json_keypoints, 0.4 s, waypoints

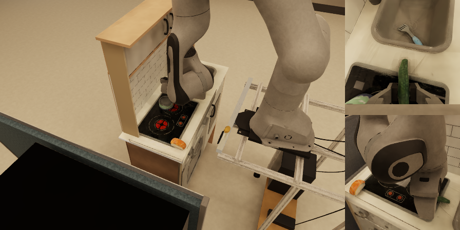R 380 -89 86, 9 -17 -98, -97 -22 -5, 18. Camera 96 663 825, 28 -63 -73, -91 -41 0
{"arm": {"points": [369.5, -68.7, 203.3, 398.5, -85.0, 86.5, 361.7, -93.4, 84.6]}}

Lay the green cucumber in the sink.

{"arm": {"points": [369.5, -68.5, 203.2, 395.6, -85.5, 86.3, 364.7, -92.5, 84.7]}}
